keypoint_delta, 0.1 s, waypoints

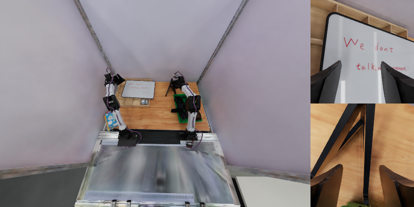R 235 835 746, -24 63 74, 94 -3 33, 57. L -406 774 785, 30 43 85, 83 -56 -1, 56. Camera 953, -1 86 51, 100 1 0

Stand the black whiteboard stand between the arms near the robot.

R510496497496500498506503498 L506493494495503501513512488
